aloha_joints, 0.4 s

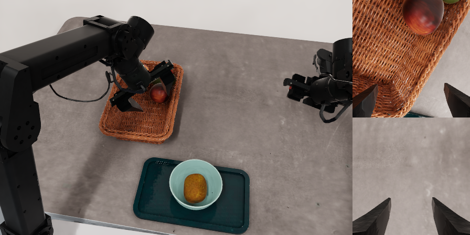R joints 4 98 74 -32 -15 13, 437 -237 123, 51 28 -82, 0 -95 -32, 45. L joints -20 106 88 -54 12 -54, 381 126 118, 20 -30 -93, 50 -79 36, 73. Camera -130 -2 702, 62 9 -78, 14 -99 0
[-0.356, 1.846, 1.544, -0.936, 0.208, -0.948, 0.83, 0.064, 1.717, 1.300, -0.564, -0.260, 0.221, 0.52]

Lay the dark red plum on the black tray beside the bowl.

[-0.198, 1.983, 1.662, -0.836, 0.326, -0.925, 0.85, 0.064, 1.717, 1.300, -0.564, -0.260, 0.221, 0.53]
